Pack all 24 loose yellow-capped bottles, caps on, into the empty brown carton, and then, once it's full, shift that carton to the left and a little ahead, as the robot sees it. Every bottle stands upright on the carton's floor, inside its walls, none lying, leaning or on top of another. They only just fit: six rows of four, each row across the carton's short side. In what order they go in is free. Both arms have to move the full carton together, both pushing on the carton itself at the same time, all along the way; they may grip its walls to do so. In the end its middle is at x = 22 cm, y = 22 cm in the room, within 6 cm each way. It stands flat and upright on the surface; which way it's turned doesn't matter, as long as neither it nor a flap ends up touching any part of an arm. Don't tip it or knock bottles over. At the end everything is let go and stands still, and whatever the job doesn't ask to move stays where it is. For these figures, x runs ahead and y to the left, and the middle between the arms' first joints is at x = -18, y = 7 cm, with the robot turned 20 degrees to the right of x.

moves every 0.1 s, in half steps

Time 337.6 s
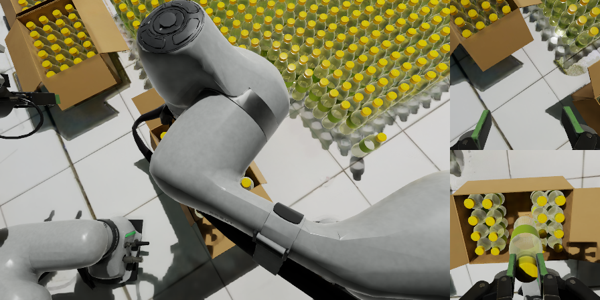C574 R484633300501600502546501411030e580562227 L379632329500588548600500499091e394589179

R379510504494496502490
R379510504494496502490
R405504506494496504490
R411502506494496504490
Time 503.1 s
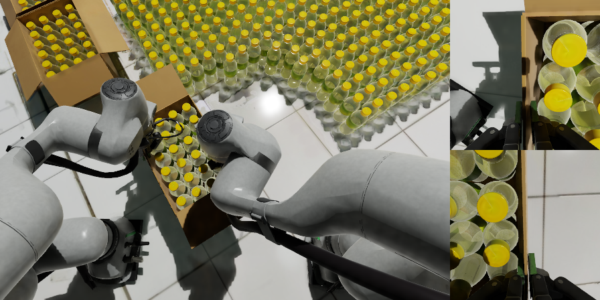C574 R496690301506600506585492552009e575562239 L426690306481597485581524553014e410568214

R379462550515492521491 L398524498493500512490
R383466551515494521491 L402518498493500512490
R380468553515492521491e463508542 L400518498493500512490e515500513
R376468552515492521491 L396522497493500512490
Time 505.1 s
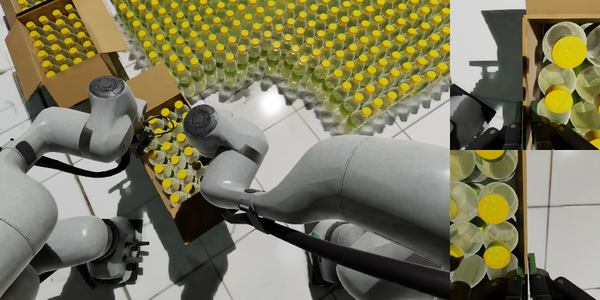C574 R490690305507600506584491554009e570563245 L420690308482597486580523555014e410568214

R369460550514492525491 L386526493489498513490
R373456550515492523491e468512536 L390522493489498513490e519498523
R373456550515492523491 L390520493489498513490
R375460548513494523491 L394516493489500511490e519498519
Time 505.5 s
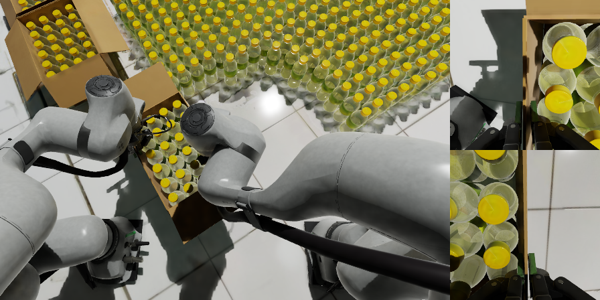C574 R489690306507600506584491554009e570563246 L418690308482597486580523556014e411568214

R373464548515494523491 L392518493489500511490e519498521
R375466548515494523491 L396514493489500511490e519498519
R373466548514494525491 L392518493489498511490
R379464546513494523491e468512536 L398520492489498511490e517496523
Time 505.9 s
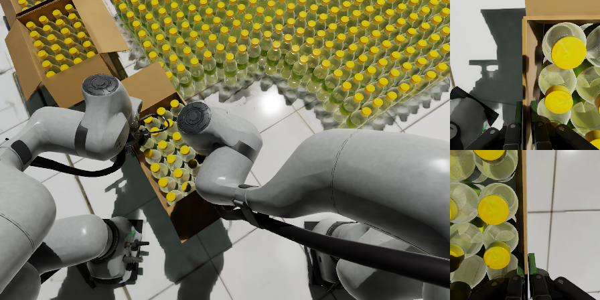C574 R487690307506600507584491554009e568564247 L416690309482597486580523556014e411568214

R379464546513494523491 L398520490489498511490
R385468543513494523491 L404518490489500511490
R389472541513494521491e474510528 L411512488489500511490e513498521
R389474541513494521491 L411514488489500511490
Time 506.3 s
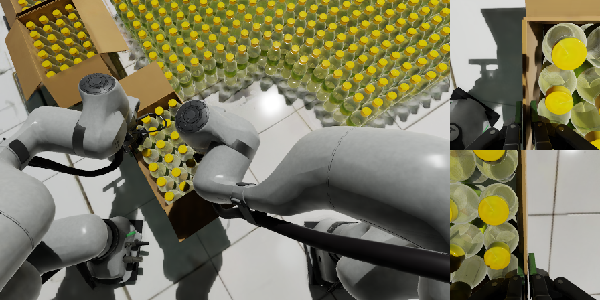C574 R485690307506600506584492554009e568564248 L415690309482597486579523556014e411568214

R500500500500500500491 L500500500500500500490
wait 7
R476494502 L486500499494502500490
R454492505502498504491 L470504498488506501490
R430488506503498508491 L454506497488506503490
R405486508505496514491 L438510496488504505490
R385484511505496518491 L426510495487504509490
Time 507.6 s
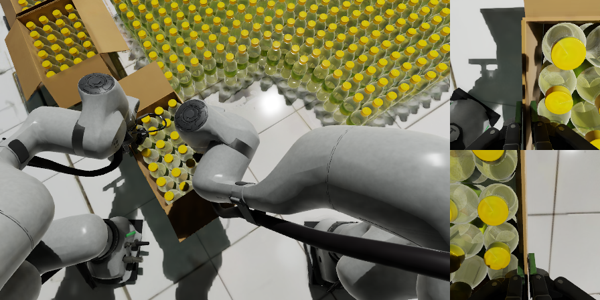C574 R485690307506600506584492554009e567564249 L415690309482597486580523556013e411568215

R365482513506496524491 L412510496489504511490
R361480513506496524491 L410508496489504511490
R365476513506496524491 L414506497489502511490
R369470512507496522491 L418510495489502509490e509496523
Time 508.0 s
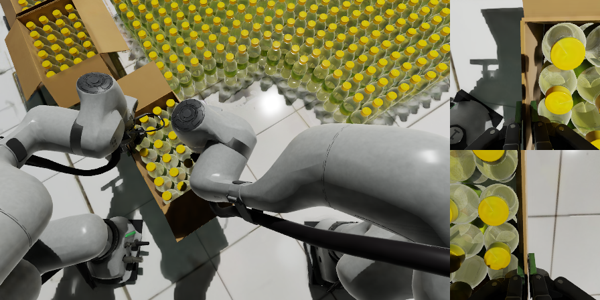C574 R483690308506600506584492554009e567564249 L413690310481597485580524555014e411568215

R367470514507496522491 L414512495491502509490
R367474514509496523491e464516534 L414510497491502509490
R365476515509496523491 L412508496491502509490
R367480516509496523491 L414512497491500509490
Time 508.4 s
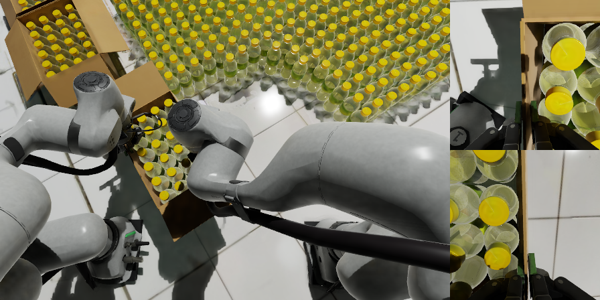C574 R481690308505600506584492554009e566565250 L411690310481597485580524555014e411567215

R371482516507496522491 L420510497492500507490
R371486518507496522491e459520540 L420508497491500509490e509496521
R366488520507496522491 L416512497491502509490
R366488520507496522491 L416508499491502509490e511496521
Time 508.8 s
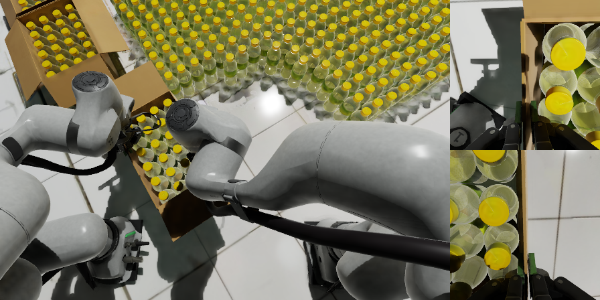C574 R480690308506600506584492554009e565565251 L410690310481597485580524555014e411567216

R364486519509496523491 L414510499492502507490
R366488522509496523491 L416508499494502508490e511496521
R362486521508496525491 L412510500494502508490
R364488521508494525491e455524543 L414504501493502510490
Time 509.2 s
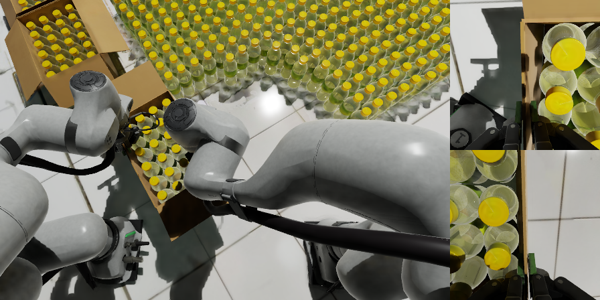C574 R479690308506600506584492554009e564565252 L409690310481597485580524555014e411567216

R360492523508494525491 L412504502493502510490
R362490523506496524491 L412506500493502510490e513496523
R360484523506496524491 L408510502493502510490
R360488523506496524491 L410506502494502508490e513496523
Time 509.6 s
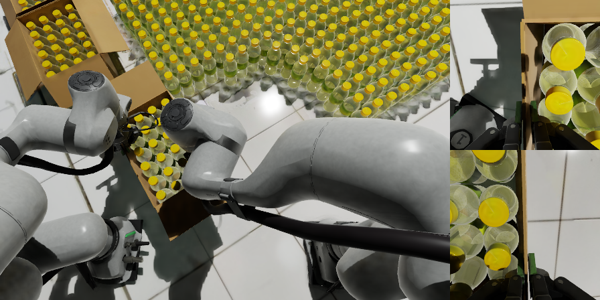C574 R478690308506600506584491554009e564566253 L408690311481597485580524555014e411567216

R360486523508496525491 L410510502494502508490
R358486523508494525491e453524541 L408512502494500508490e514496529
R360486523508496525491 L408516500494500508490e514494531
R364488523506496524491 L410518500494502508490
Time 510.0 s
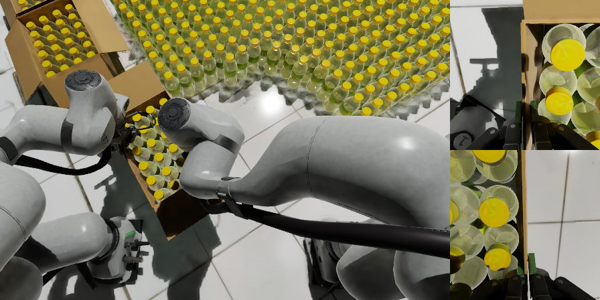C574 R477690309506600507584491554009e563566253 L407690311481597485580524555014e411567216

R364492523506496524491e453526543 L412516500493502510490e512494531
R362490525506496524491 L408518500493502510490
R364494525506496524491 L410522500494502508490
R366490524508496525491e453526541 L414520501494502508490e512494533
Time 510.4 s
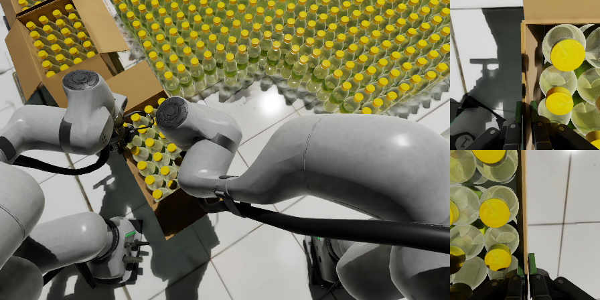C574 R475690309506600506584492554009e562566254 L405690311481597485580524555014e411567216

R364490525508496525491 L410522500494502508490
R366494526509496523491 L412520500494502508490
R366490526508496525491 L412518500494502508490e510494533
R364488525506496524491 L410516502494502508490e512494535
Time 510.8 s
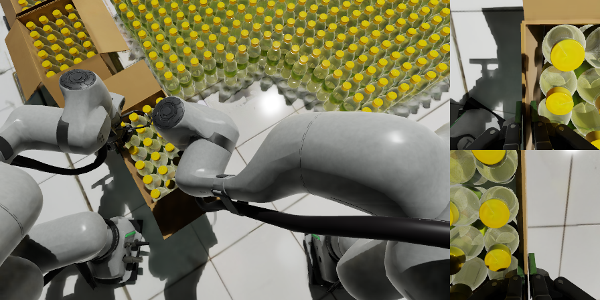C574 R474690310506600507584491554009e561567255 L403690312481597485580524555014e412567217

R366482524506496524491 L414510503494502508490e512494531
R364478525506496524491 L412510504494502508490
R366476526508496525491e458524535 L412512502494502508490e510494535
R362480527508496525491 L410516504494502508490
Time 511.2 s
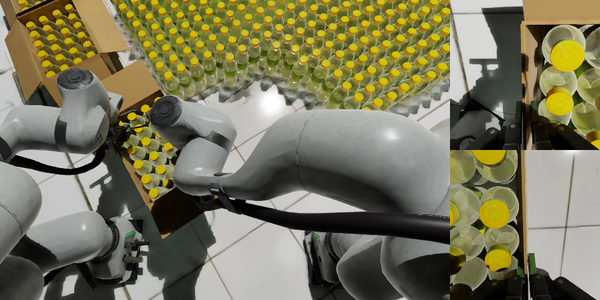C574 R472690310505600507584492554009e560567256 L401690312481597485580524555014e412567217

R366478526508496525491 L412518502494502508490
R374482524509496523491 L420518501494502508490
R374482524509496523491e458526533 L422512503494502508490
R372484526509496523491 L420508505494502508490
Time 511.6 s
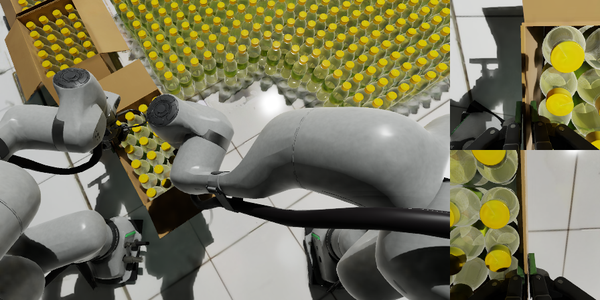C574 R470690311505600507584492554009e559568257 L400690313481597485580524555014e412567218

R372488528509496523491 L420510503494502508490
R372490528509496523491e454530537 L422510505494502508490e506492534
R370494530509496523491 L418514505494502508490
R370494530509496523491 L418512505494502506490e506492536
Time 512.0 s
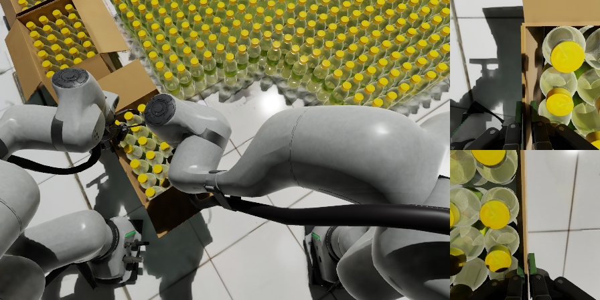C574 R469690311505600507584492554009e559568258 L399690313481597486580524555014e412567218

R368490530509496523491 L415516507494502506490
R368486530509496523491 L415514507494502506490e505490540
R366486532508496525491 L413516509494502506490
R370490532508496525491 L417514507494502506490
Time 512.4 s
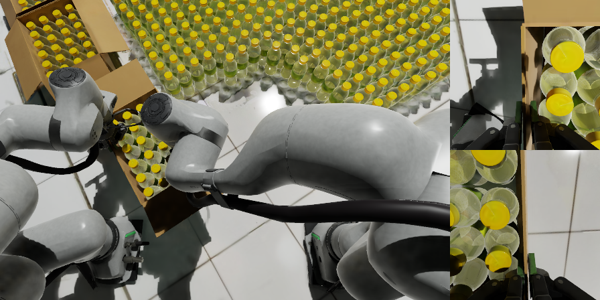C574 R468690312506600507584492554009e558569259 L397690314481597486580524555014e412567218

R370488532508496525491e454532535 L415518507494502506490e503490544
R366488534508496525491 L411520508494502506490
R370488532509496523491 L413524507496502506490
R378486530509498521491e456530531 L422526505496502506490
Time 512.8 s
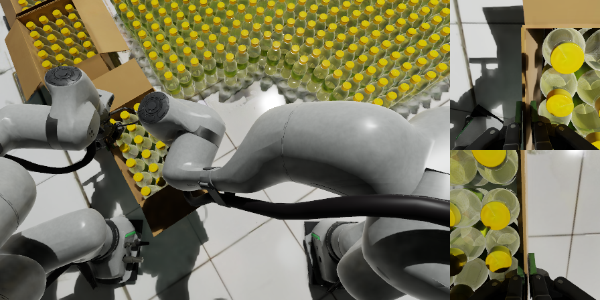C574 R465690312505600507584492554009e557570260 L395690314481597486580524555014e413567219

R376484532509498521491 L420530503496502506490e497488550
R374482532509496523491 L418528505496502506490
R376478532509496523491 L420526505496502506490e497488550
R374480534509496523491e456530531 L417524507496504506490
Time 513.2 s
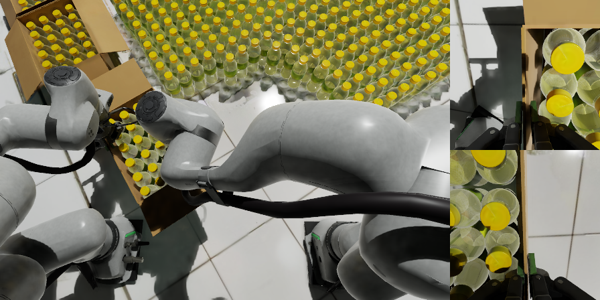C574 R464690313505600506584492554009e556570261 L394690315480597486580524555014e413567220

R371484536511496523491 L415520509496504506490
R373488536511496523491e454532533 L419516509496502504490
R371490538511496523491 L417518509496502506490e495488550
R369488538511496523491 L413522511496502506490
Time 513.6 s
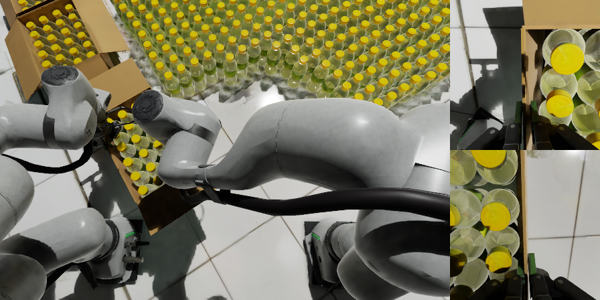C574 R463690313505600507584492554009e555571262 L393690315480597486580524555014e413566220

R373492538509496523491 L419516511496502504490
R371494538511496523491e450538535 L417518511494502504490e495488552
R369498542511496523491 L415522513496502504490
R367500542511496523491e445542539 L413520513496502506490e492486556
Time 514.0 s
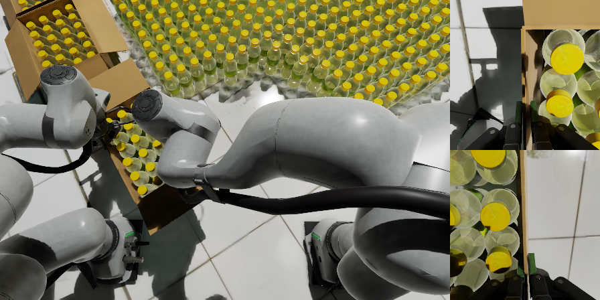C574 R462690314505600506584492554009e555571262 L392690316480597486580524555014e412566221

R365504544511496523491 L411518514496502506490
R369506544509496523491 L417514515496502504490e495488552
R369500542510496525491 L415516515496504504490
R373504542511496523491e448542537 L421512513496502504490
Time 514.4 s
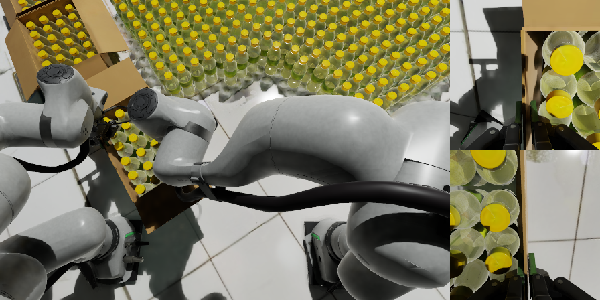C574 R460690314506600507584492554009e553572263 L390690316480597486580524555014e412566222

R371504542511496523491 L419516515496502504490e493488554
R369500544511496523491 L415518515496502504490
R371504544510498525491 L417522515494502504490e490486560
R369502544510498525491 L415524515494504504490
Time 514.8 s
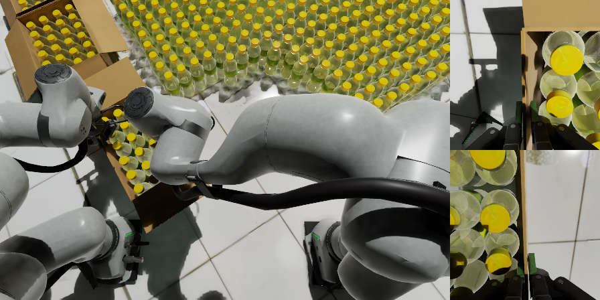C574 R459690315506600507584491554009e552573264 L389690317480597487580524556014e412566222

R371498542510496525491 L415528515494504504490e488486565
R373498542510496525491 L417528515494504504490
R379496538510498525491 L425522511
R383500537510498525491e456536527 L427526509494502502490e488488559
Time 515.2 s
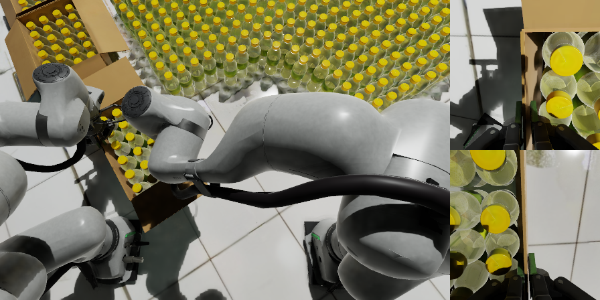C574 R457690316506600507584492554009e551574265 L387690318480597487580524555014e412566223

R383502539510498525491 L427524509494502502490
R500500500500500500491 L500500500500500500490
hold
R502500500
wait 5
R506500502500500500520 L496500498500500500516
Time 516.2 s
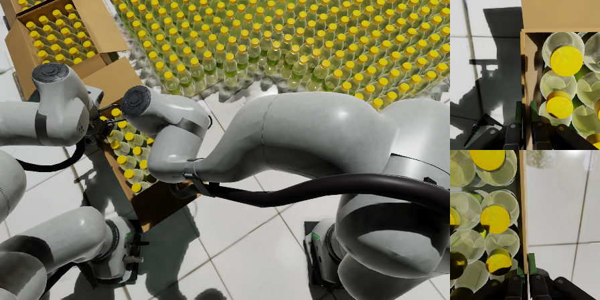C574 R457690316505600506584492554009e551574265 L387690318480597487580524555013e412565223

R510500505500500500520 L494500496500500500516
R510500505500500500520 L494500496500500500516
R510500505502498500512 L492502494498500500507
R510486503 L494486498
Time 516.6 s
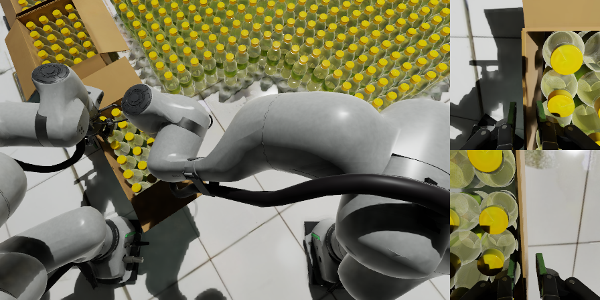C574 R457690316505600506584492553029e551574265 L387689318479597487580524555030e412566222

R508470501 L494474496
R512440503 L494444496
R516416503 L494418496
R531386512504498502500 L494384494
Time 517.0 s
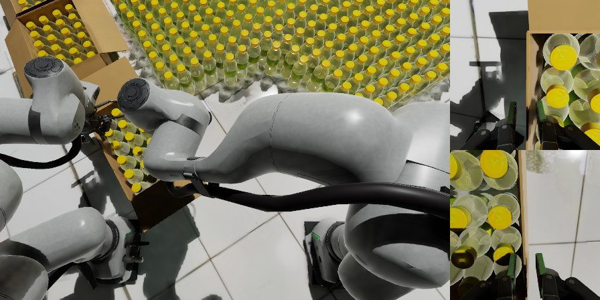C574 R456682317502600507584494554028e554572262 L387682318478597488579524557030e413567218

R547366519508498506500 L493362492
R566366530511498511540 L493364490496504498540
R584376539513498511540 L491376487494504496540
R590406536515498511540 L491406485494504496540
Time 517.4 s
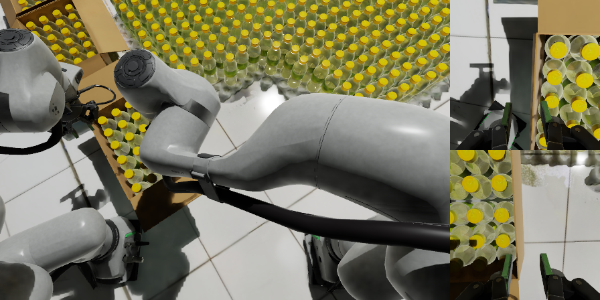C574 R459661321494599512584498554044e562566254 L387662319478597490578524558046e415571209

R584434529515498511540 L489430487492506496540
R571458523513496511540 L489448487490506495540
R561472518513496511533 L489456489490506495531
R549488513510498507524 L487472489490504497522
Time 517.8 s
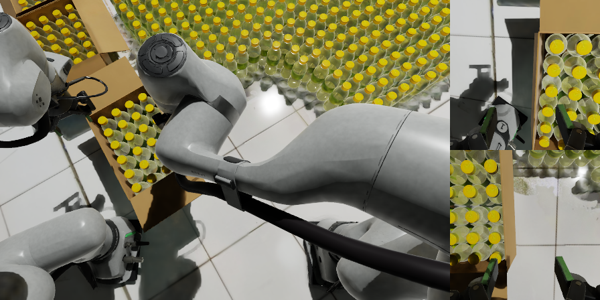C574 R466652324487597518584501555079e570563246 L388654318479597491578523558083e416573206

R539500511506498502515 L487484491490504497512
R532506508504498498507 L485494491488504497500
R526510508 L485500489488504497500
R523512509 L483500491490504497500
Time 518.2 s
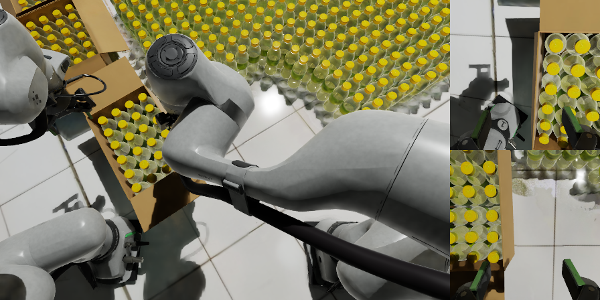C574 R467651324486597519584501555090e572563244 L388652318479597490578523558091e416573206

R521510509 L483500491490506497500
R519508509 L484500495492504497500
R514504507 L486500499492502499500
R506500502 L490502501
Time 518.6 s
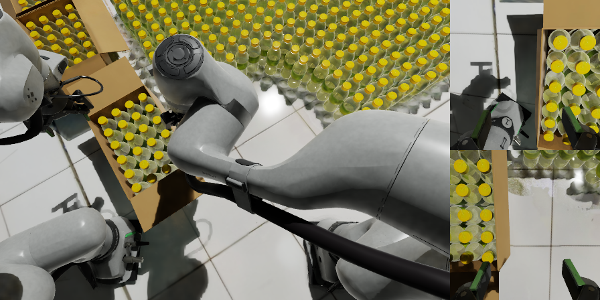C574 R470653325486597520583500555090e573562243 L386652317480597487580524556091e415572207

L496502504
L500500502
hold
hold
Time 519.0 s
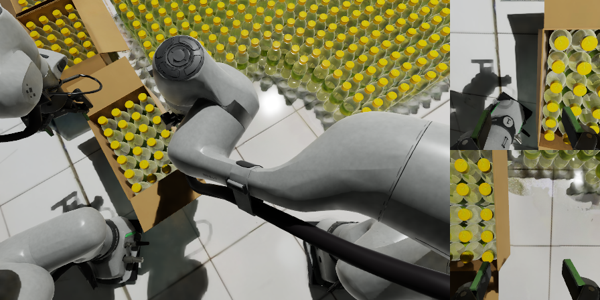C574 R470652325486597520583500556090e573562243 L386652317480597486580524555091e415571209

hold
hold
hold
hold
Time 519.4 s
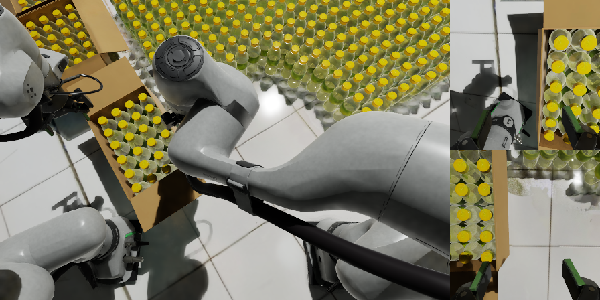C574 R470652325487597520583500556090e573562243 L386652318480597486580525555091e415571209

hold
hold
hold
hold
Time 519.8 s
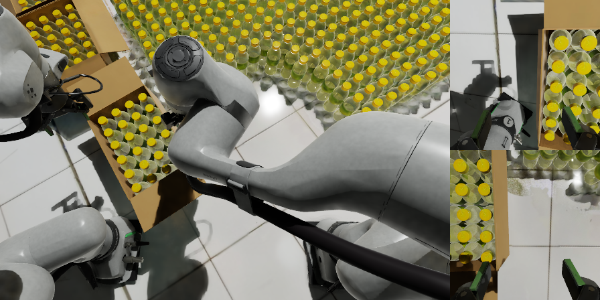C574 R470652325487597521583500556090e573562243 L386652317479597486580525555091e415571208

hold
L500504498
L500504498
L500504498
L500504500
hold
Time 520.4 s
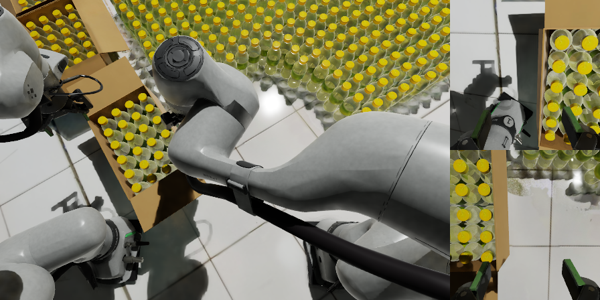C574 R470652325487597521583500555090e573562243 L386652317479597486580525555091e415571208

hold
hold
hold
hold
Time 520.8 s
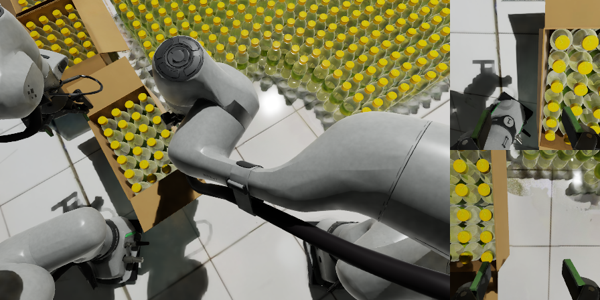C574 R470652325487597521583500555090e573562243 L386652317479597486580525555091e415571208

hold
hold
hold
hold
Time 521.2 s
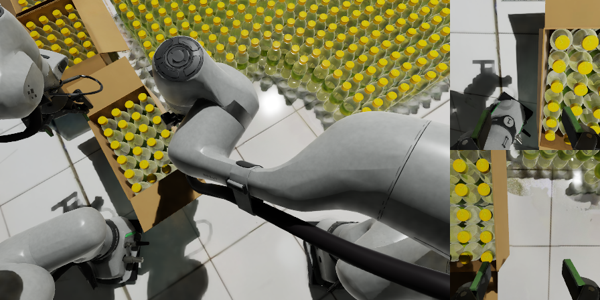C574 R470653325487597520583500555090e573562243 L386652317479597486580525555091e415571208

hold
hold
hold
hold
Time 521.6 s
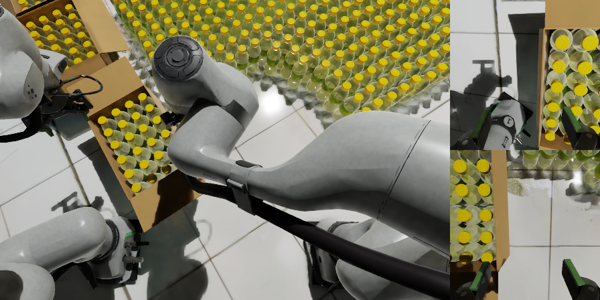C574 R470653325487597520583500555090e573562243 L386652317479597486579525555091e415571208

done
